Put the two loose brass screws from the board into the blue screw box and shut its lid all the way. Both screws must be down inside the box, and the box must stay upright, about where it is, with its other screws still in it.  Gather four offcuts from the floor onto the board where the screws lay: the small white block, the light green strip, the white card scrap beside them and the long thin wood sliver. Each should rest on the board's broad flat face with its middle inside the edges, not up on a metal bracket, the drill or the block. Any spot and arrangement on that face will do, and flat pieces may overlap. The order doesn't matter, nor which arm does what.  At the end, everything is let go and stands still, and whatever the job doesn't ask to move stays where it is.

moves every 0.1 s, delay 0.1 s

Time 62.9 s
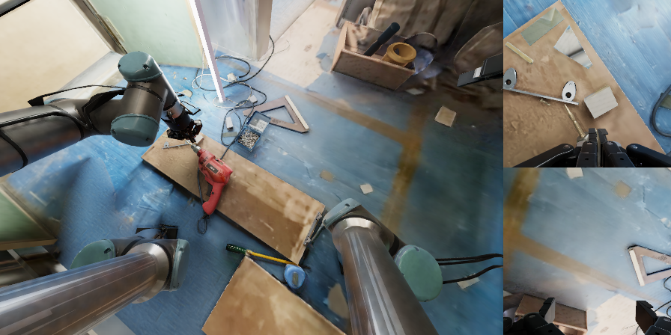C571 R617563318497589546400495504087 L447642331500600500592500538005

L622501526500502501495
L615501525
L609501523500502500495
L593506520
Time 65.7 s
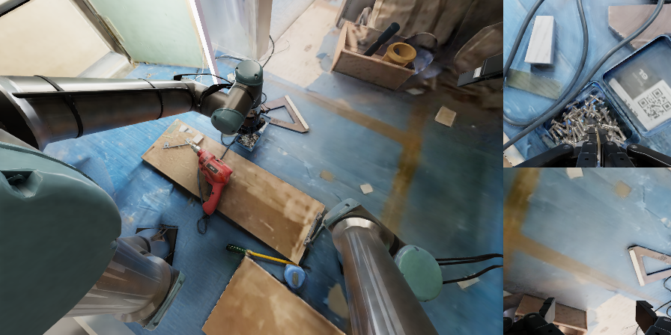C571 R617563318497589546400495504087 L501656343500600500594500535005

L500504499500500500511
L500502499500500500511
L499502499
hold
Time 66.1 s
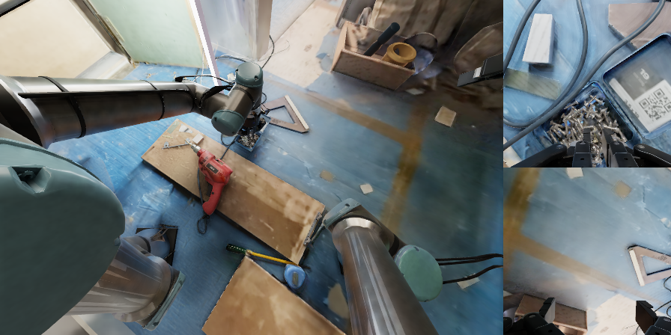C571 R617563318497589546400495504087 L502657343500600500594500535016

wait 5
L500492500
L500485500
L498467500500502500500
L496449500500503500500
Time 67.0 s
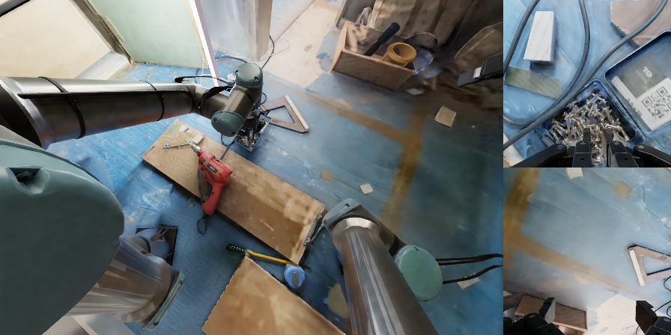C571 R617563318497589546400495504087 L501657342500600500594501535016

L480446497500506500511
L464448493500507500511
L439462487500509500511
L418475481500510500511
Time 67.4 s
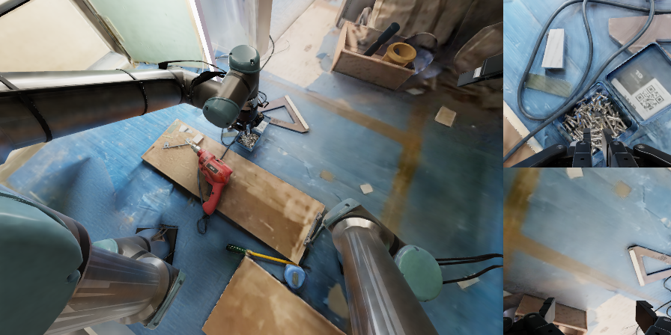C571 R617563318497589546400495504087 L499647342500600499595501532016

L403486478500510500500
L395493475500511499500
L391496475501511499500
L389498474501511499500
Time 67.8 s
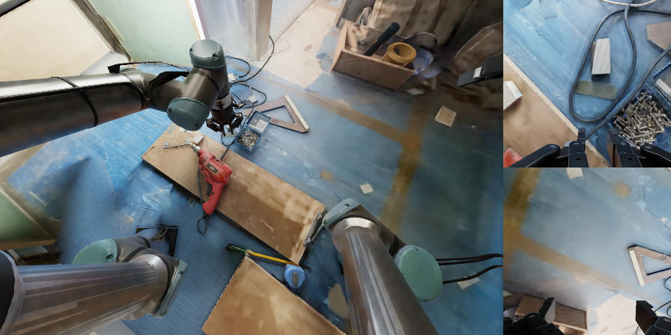C571 R617563318497589546400495504087 L475641337499600499597501523027

L389499473501511500500
L389499473500511500500
L396500474500510500500
L402501476500509500500
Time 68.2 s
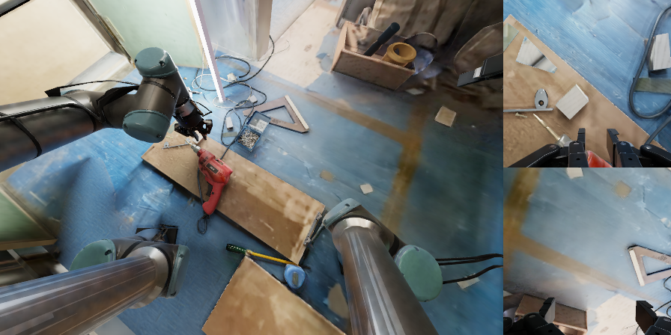C571 R617563318497589546400495504087 L448641331500600500599500514027

L419508480500508500500
L434515484500507500500
L455518489500506500500
L472518493501504500500
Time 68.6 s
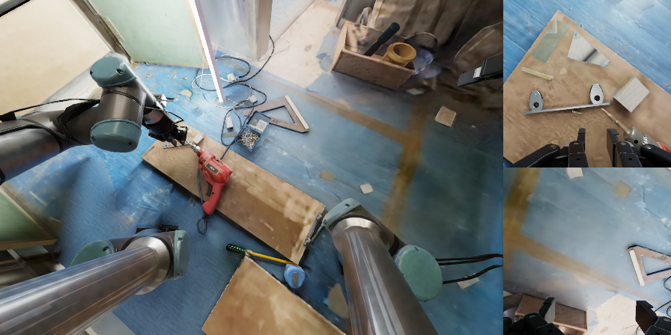C571 R617563318497589546400495504087 L428643326500600499600500506027

L485513496
L493509498
L497505499
L499503500
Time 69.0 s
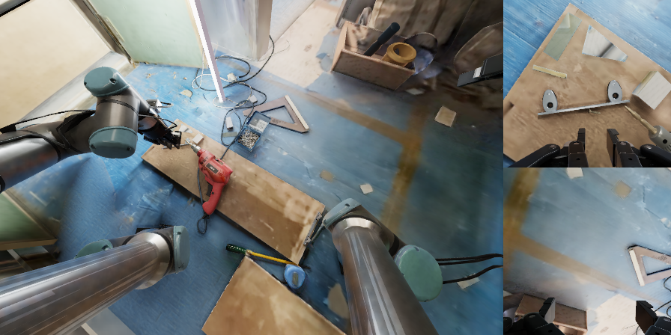C571 R617563318497589546400495504087 L423646324500600500600500504027

hold
hold
hold
hold
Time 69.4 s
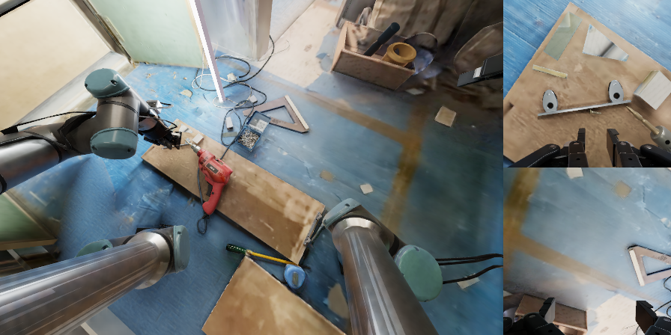C571 R617563318497589546400495504087 L422647324500600500600500504027

hold
L500505501
L500511502
L501521504
L501530506
L501529506
L502526505
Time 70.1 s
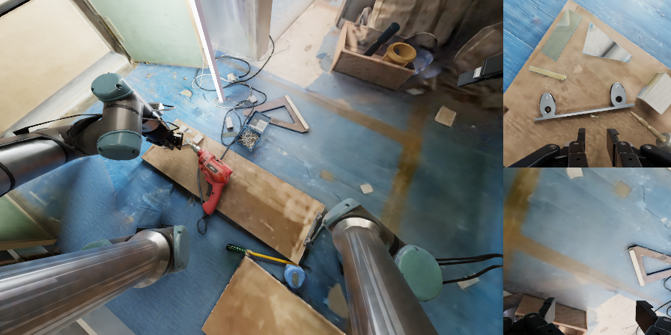C571 R617563318497589546400495504087 L422651325500600500600500504027

L502519505
L501514505
L501509504
L501506504
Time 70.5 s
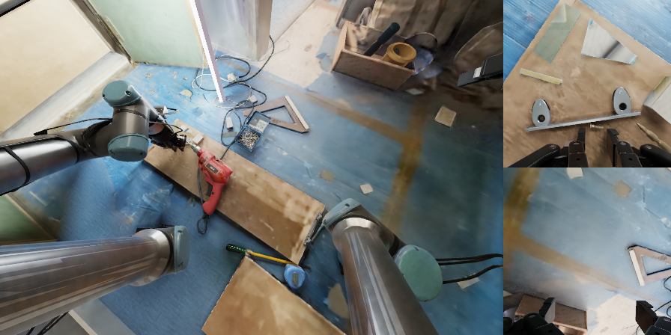C571 R617563318497589546400495504087 L422656327500600500600500504027

L501504503
L501502502
L501501502
hold
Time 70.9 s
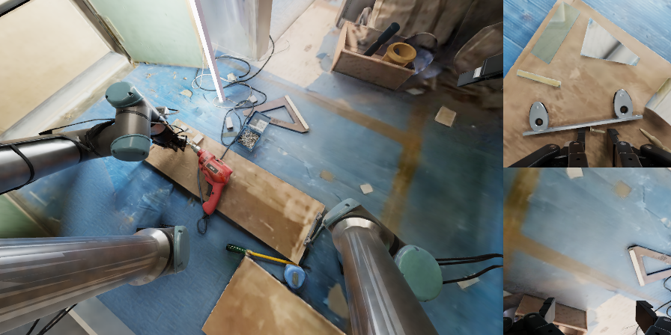C571 R617563318497589546400495504087 L423658327500600500600500504027

hold
hold
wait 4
L499500500499500500473
L499499500499500500473
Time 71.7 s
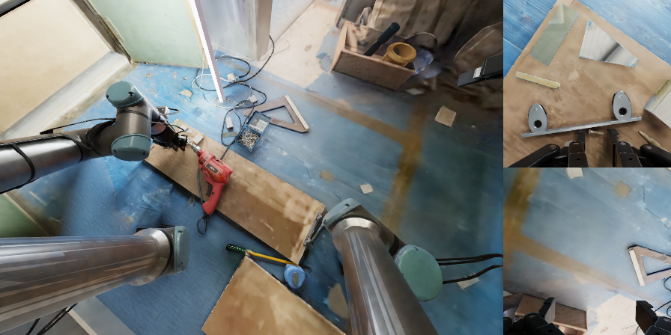C571 R617563318497589546400495504087 L423658328500600500600500504027

L499500499499500500473
L500500499
L500500499500500500482
L500500500500500500482
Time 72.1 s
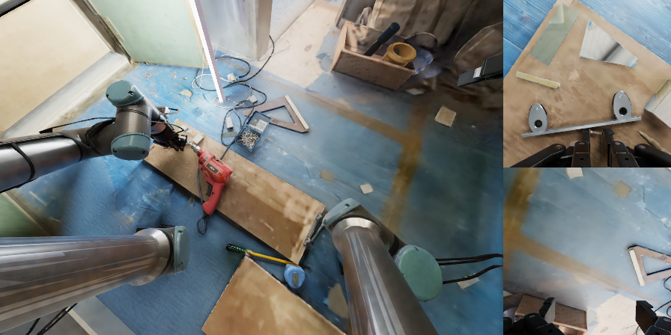C571 R617563318497589546400495504087 L423658328500600500600500504018

L500500500500500500482
hold
L500492500
L500484500
L505465501500501500490
L509449503501503500490
L532450507501505500490
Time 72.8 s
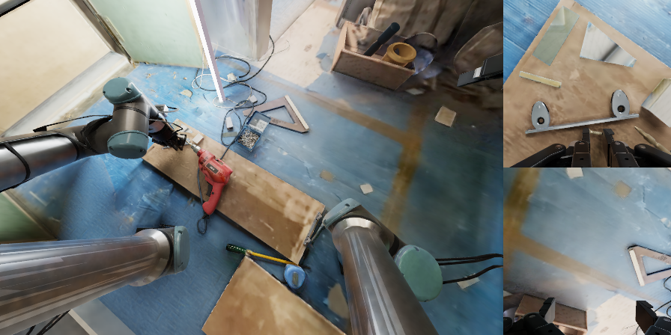C571 R617563318497589546400495504087 L423654327500600499600500503018

L553456511501506500490
L579470515501507500490
L597481519500508500490
L610490521500508500490
